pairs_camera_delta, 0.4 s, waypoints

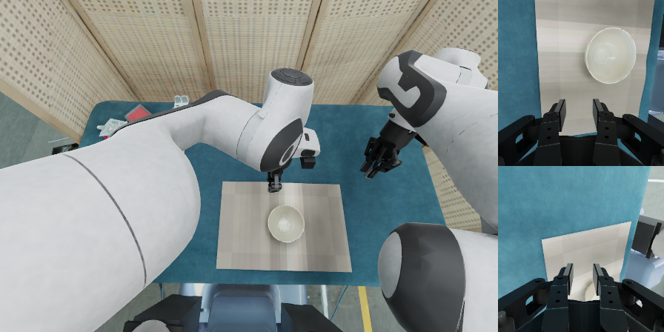R 365 12 636, -28 78 57, 0 59 -81, 25. L 65 46 603, -1 59 81, 1 81 -59, 33. Camera 759, 1 -37 -93

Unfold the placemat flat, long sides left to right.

R: position x=+0 y=+0 z=+0 grip=+1 | L: position x=-14 y=+9 z=-12 rotation rx=-1.2 ry=+0.8 rz=+0.5 grip=+1
